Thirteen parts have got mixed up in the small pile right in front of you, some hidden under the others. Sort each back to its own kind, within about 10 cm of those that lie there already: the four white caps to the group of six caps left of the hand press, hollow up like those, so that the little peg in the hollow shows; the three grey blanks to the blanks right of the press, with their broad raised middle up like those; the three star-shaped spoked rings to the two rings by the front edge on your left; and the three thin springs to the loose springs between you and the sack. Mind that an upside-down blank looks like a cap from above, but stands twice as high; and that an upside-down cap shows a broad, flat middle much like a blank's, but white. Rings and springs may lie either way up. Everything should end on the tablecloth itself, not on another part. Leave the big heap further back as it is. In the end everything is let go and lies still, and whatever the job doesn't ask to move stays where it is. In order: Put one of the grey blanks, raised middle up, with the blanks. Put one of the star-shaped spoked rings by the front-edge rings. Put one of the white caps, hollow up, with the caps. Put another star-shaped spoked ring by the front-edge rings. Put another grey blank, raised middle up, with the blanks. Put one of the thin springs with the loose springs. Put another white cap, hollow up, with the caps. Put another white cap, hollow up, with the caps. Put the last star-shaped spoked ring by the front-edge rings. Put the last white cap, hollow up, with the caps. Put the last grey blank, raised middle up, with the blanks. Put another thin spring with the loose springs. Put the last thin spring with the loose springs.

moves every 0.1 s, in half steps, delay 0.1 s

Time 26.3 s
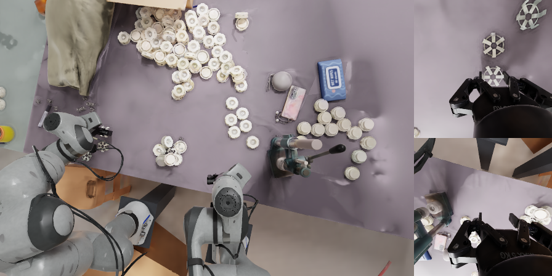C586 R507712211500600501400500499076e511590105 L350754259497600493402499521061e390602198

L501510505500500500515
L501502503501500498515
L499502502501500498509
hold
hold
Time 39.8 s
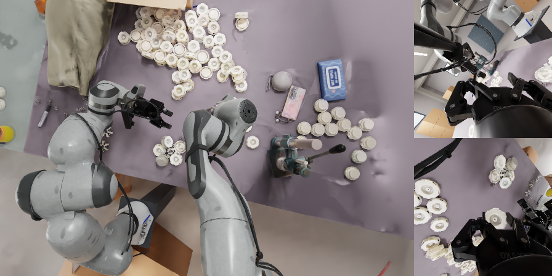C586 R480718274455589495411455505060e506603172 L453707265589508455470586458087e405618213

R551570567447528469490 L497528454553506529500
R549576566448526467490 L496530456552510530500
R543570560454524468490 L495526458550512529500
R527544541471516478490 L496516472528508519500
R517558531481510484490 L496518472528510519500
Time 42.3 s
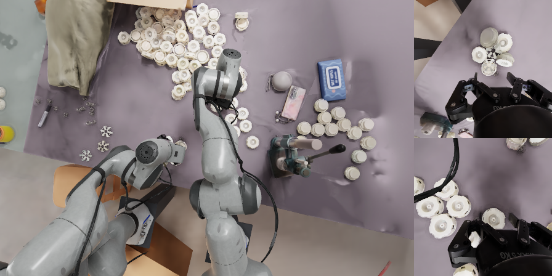C586 R495755290479589459410499543075e504651206 L447733238500600498444502583083e401589167

R501452505504500498500 L500546500498502499500
R502416504515500490500 L500566500
R503400495525500485500 L504566500
R497410489528500484500 L506550501
R497428485524500486500 L504540500
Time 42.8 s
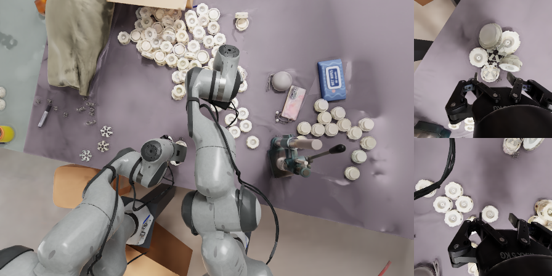C586 R494735292487595473410499543075e500634199 L447747238501600498445502583083e410593174

R506460494518500490500 L502528501498500499460
R506472494513500494500 L502524501498500499460
R503486495505500496500 L503512502498500499460
R502496497 L503504502500500500460
L500498500500500500460
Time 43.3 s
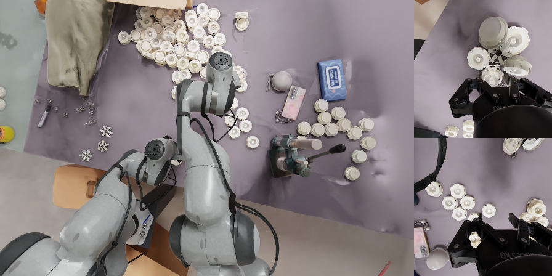C586 R495729291491598483410499543075e497620190 L447752238501600497445503583062e415595179

L500498500500500500460
L500498500500500500460
L500498500500500500460
L500478500
L498456499
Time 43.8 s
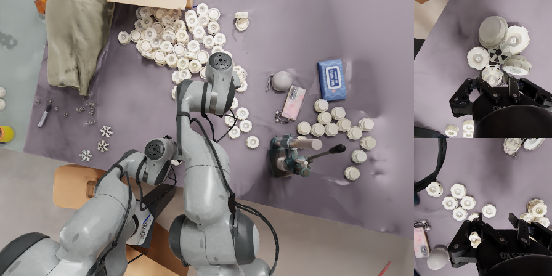C586 R495729291492598483410500543075e497621190 L447751238501600497445503583061e413594177

L499432497
L498426496
L499444497
L499462497
L499488497
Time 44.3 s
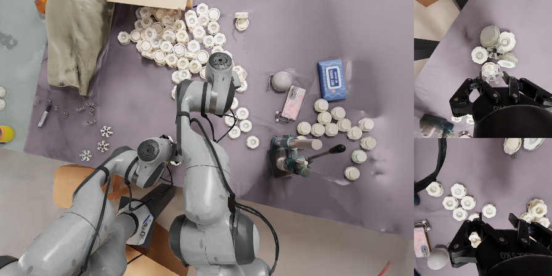C586 R495729291492598483410500543075e497621190 L447736238501600497445503583061e403590169

hold
hold
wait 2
L470498503500492500490
L442496508500482500490
L400492508500472500490
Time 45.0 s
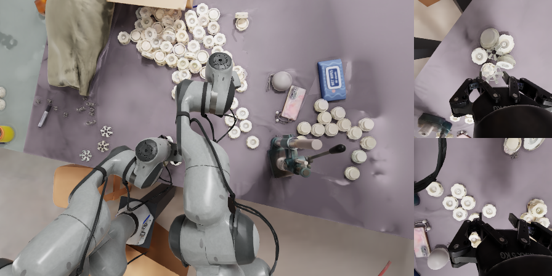C586 R495729291492598483410500543075e497621190 L444735238501600496441503581061e400589167

L384488508499466502490
L372490508501464503490
L373492511501462503490
L372496508501462503490
L371496510499464502490
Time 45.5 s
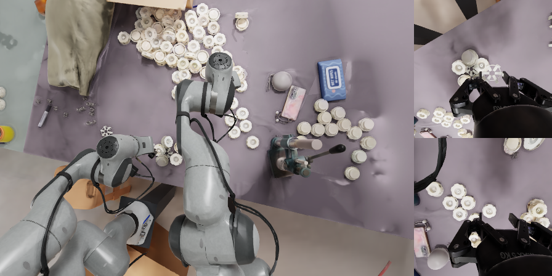C586 R495729291492598483410500543075e496619189 L409734241501600497415502553061e388588161

R480498479503494499500 L373496511499464502490
R459496460505486499500 L375498512499462502490
R429492428510478499500 L375502512500462504490
R417492412511472497500 L375506512500462504490
R413496403511470497500 L372510513498462503490
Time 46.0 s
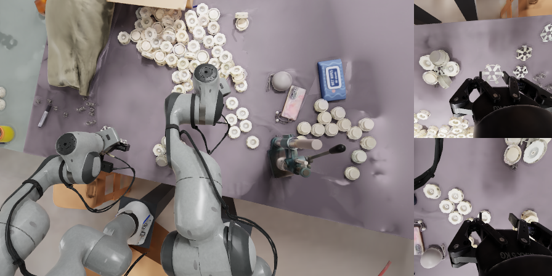C586 R484728282495599485405500532075e493613182 L379733244500600497403501524061e384588161

R411498406510470494500 L371510515499462502490
R413502407510470494505 L374512517500464500490
R413504407510470494505 L377514516502464501490
R412506404510470494506 L375520515501464503490
R412508404509470493500 L375522515501464503490
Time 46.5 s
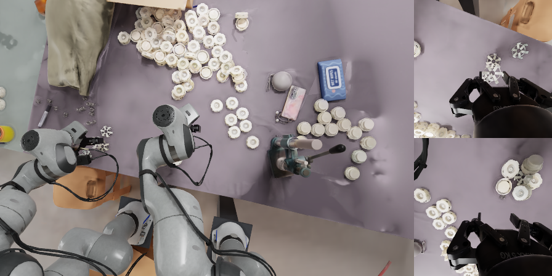C586 R461728257503600493400503503081e490601165 L346736246499600497401499488061e384591173

R411510406509470493500 L406548514500472500490
R412514409509470493500 L433572512500480500490
R415516411507470492500 L472578509500490500490
R417518412507470492500 L489564510
R429514428506476494505 L503538506
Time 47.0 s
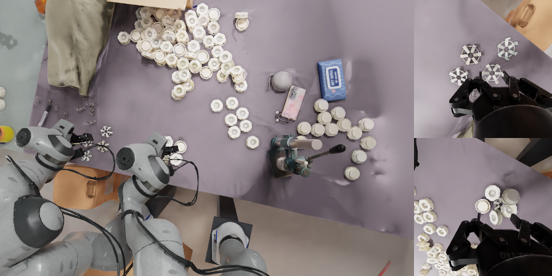C586 R435732231512599502405512472082e487597155 L327752248498600496405497469061e385601196

R441514438505480496505 L499528502
R463510460502486497500 L501516503501500498516
R471510471502490497500 L501506505501500498516
R487506487 L501500503501500498516
R495500497 L502500501501500498509
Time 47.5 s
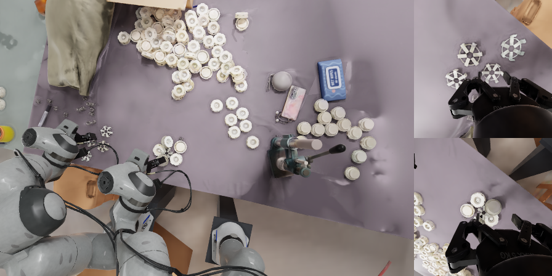C586 R425735221515599506409516462087e483598152 L327756249499600496405497468075e383604200

hold
hold
hold
hold
hold
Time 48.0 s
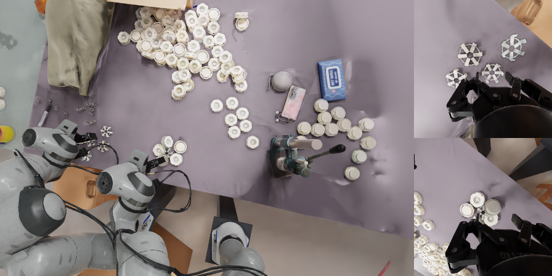C586 R425734221515599506409516462087e483598152 L327756249499600497405498469076e383604199

hold
hold
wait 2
R502524501 L500476500
R506546501500502500500 L500452500
R507568504 L501416498
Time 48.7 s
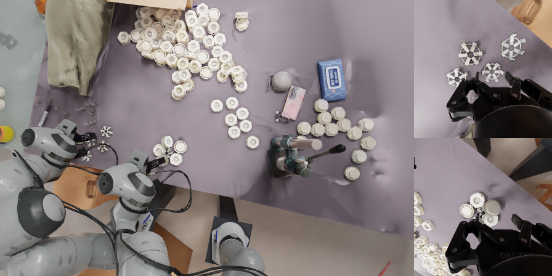C586 R426737221515599505409516462087e482598152 L327753249499600497405498469076e383602197

R506568506 L501400494
R504552505 L501408494500498500500
R502542504 L500424493
R501530503500502500460 L500454493
R501528503500502500460 L502468497
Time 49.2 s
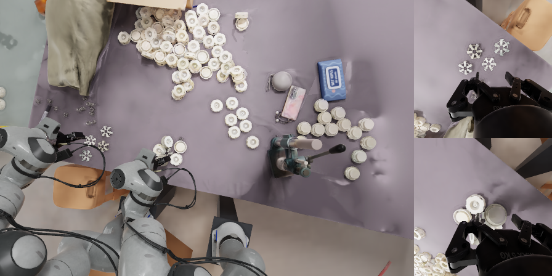C586 R428751221515599505409516462084e476604158 L327731249500600498405500468076e383592178

R498516503500502500460 L501486498
R498506503500502500460
R496500502500500500460
R498500499500500500460
R500500500500500500460
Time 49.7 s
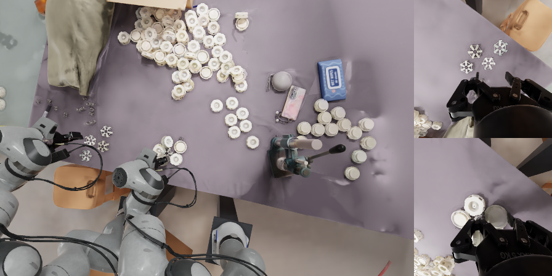C586 R428753222515599506409516463062e475605159 L327729249500600498405499468076e382591174

R500500500500502500460
R500474500
R500448500
R500412500
R504402498
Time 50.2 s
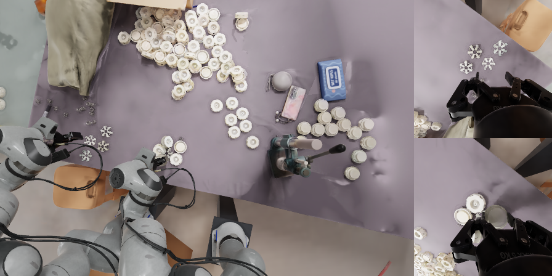C586 R427743222515599505408516464062e479602156 L327729249500600497405499468076e382591174

R504424498
R504450498
R501486498
hold
hold
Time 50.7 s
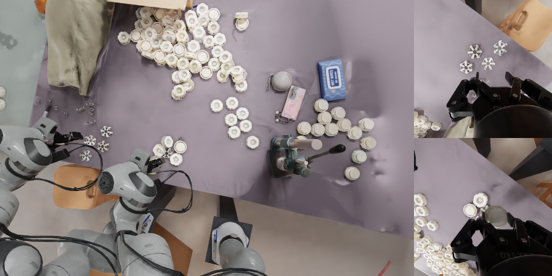C586 R428732222515599505408516464062e487596151 L327729249500600497405499468076e382591175

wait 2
R524484495501506503490
R549468492501512505490
R586442483502520508490
R605430478504524509490
R613428474504526509490
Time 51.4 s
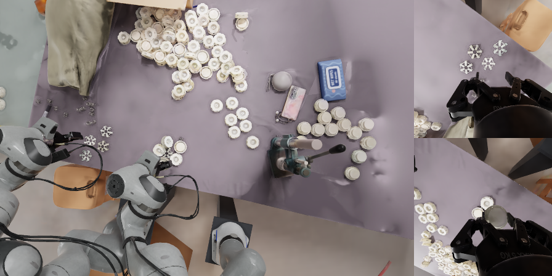C586 R439724220512599505404513474062e498592144 L327729249500600498405499468076e382591175

R613430474503526511490
R614436472503528511490
R618440472503528511490
R620444469501528510490
R619446468501528510490
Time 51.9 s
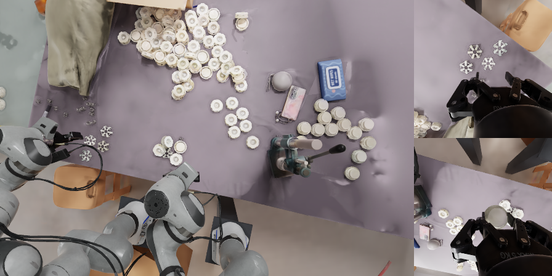C586 R469707214503600506400503500062e527589122 L327729249500600498405499468076e382591175

R619452468501528510490
R620456466501528510490
R623464464500528512490
R623466464500528512490
R624476459498528511490
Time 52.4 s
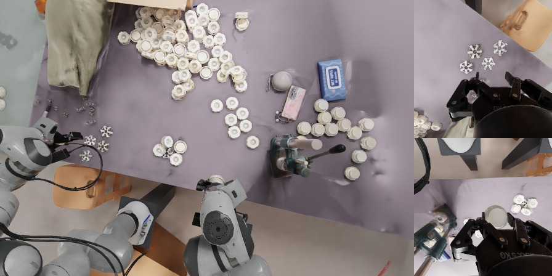C586 R504694205494600506405493530062e542602090 L327729249500600498405499468076e382591175

R624482459498528511490
R624490459497528512490
R625496457497528512490
R624506455496528511490
R623510456497526510490
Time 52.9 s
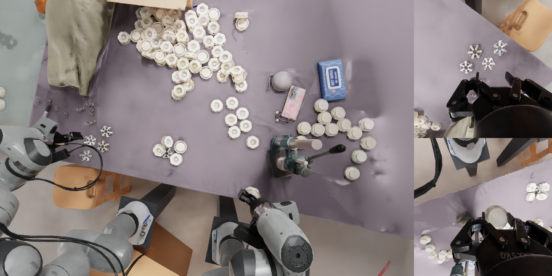C586 R537692194486599506418485556062e536612072 L327729249500600498405499468076e382591175

R620520457497526510490
R620526457494526510490
R622534463494526510490e498472527
R624534471494526510490e516464544
R625538485495528513490 L530500501503506499500
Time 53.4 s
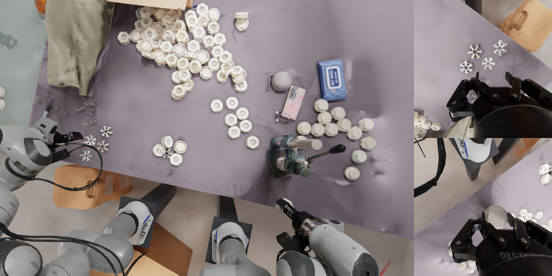C586 R565698183480598506435482574062e530610073 L327729249500600498405499468076e382591174

R626540495493528512490 L557498501503510499500
R625542513493528512490 L601496501503514499495
R622544521490530513490 L617492499500516500495
R622548533492530514490e569458652 L629494502500518500493
R605544538493526512490 L627496501500518500500
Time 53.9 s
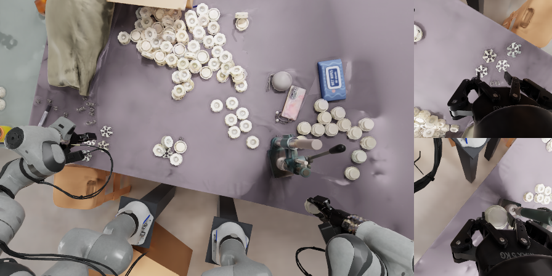C586 R600710184470595507463482591062e544599097 L351728250499600498402499481070e382589165

R571528533494518506490 L573498499500510500500
R560528533495516509490 L574498500501510498500
R550526522498514508490 L540500498501508498500
R573538541494518510490 L586500500501512498500
R590542560489526510490 L601502501502516501494
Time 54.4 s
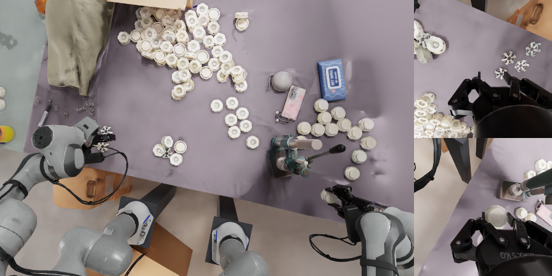C586 R616716192466594507478484596062e559602115 L369728250500600498400500490068e383588161

R603552577487528513490 L634502500500520500494
R596554585487526513490 L633506499500518500492
R593546583486526512490 L622506502501518498500
R583550584487524511490 L626510502501518498494
R575564581489520510490 L629512502500518500500
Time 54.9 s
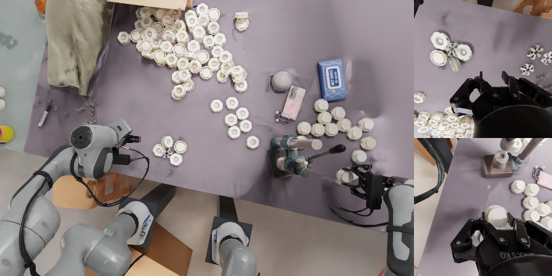C586 R641731214458590507506495600062e585629131 L404729250500600499401500510058e389588163

R556582558493514508490 L627514505500518500494
R540590538494510506490 L627514505501518498500
R520578517496506502490 L624516503499516497494
R511564509 L621516504498516499500
R503540502 L601514506500514500500
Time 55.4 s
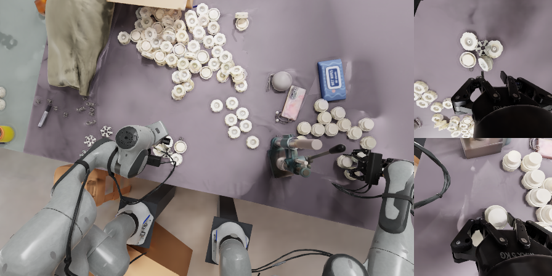C586 R649751223455589507514500599062e592651146 L437733251500600499404500527049e400590170

R503532499 L581512504500512500500
R500518500500500500515 L553508501500508500500
R501508503500500500515 L543504502499506497500
R501502503500500500515 L523502500
R500502500499500502509 L507502500
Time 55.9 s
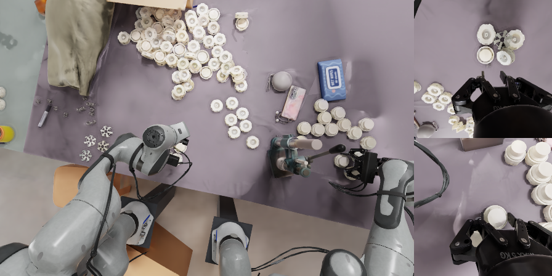C586 R650755224455589507515499599076e593655147 L452736251500600499406500534049e408592175

R498504499
hold
hold
hold
hold
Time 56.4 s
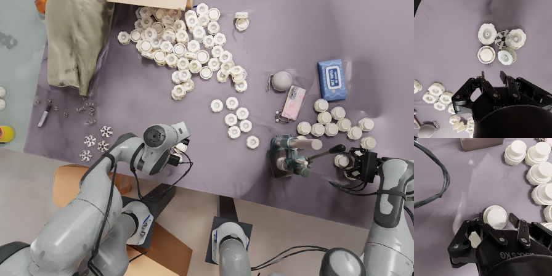C586 R650755223455589506515500599076e593655147 L451736251500600499406500534049e409593176

hold
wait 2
R503472499 L500524500500502500500
R507446500 L498548499500504500500
R508412495506486494500 L500572500
R504402493512472488500 L501574503502502501500
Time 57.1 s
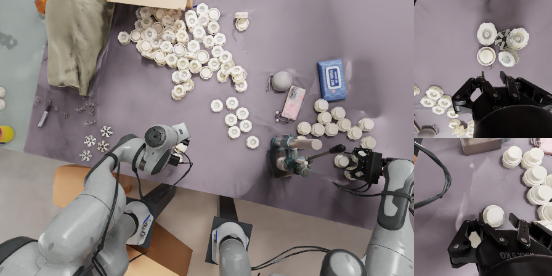C586 R651748224455589507513499599076e592651146 L451742251500600499407500536049e411594178

R472424481515460483500 L502556504
R442448473517452480500 L502544504
R408482460518450478500 L502530504498502499460
R394492452516450477500 L502528504498502499460
R392498443515448479500 L502516504500500500460
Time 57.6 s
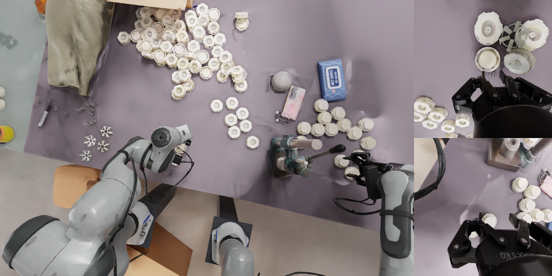C586 R636733217469595504467485593076e584627130 L451755251500600499407500537038e418600187

R399496443512448479500e441424414 L502506501500500500463
R410494436509450480500e439436422 L503498499500500500472
R415496431509452480500 L500498500500500500481
R419498425507452481500 L500500500500500500481
R423498422505452480500 L500500500500500500481
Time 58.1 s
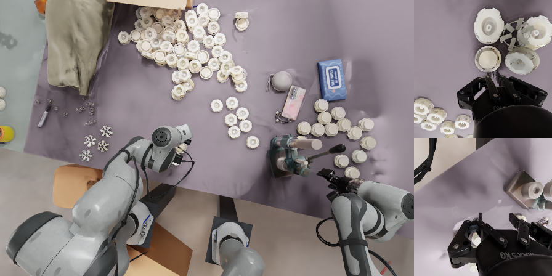C586 R614732201485599502426487566076e567609111 L451756251500600499407500537020e418600187

R418486426504454481500 L500474500
R410478428503456483500 L500448500
R400458448501464487500 L498416499
R398444468499472490500 L497404498
R396428492500482493500 L497426498
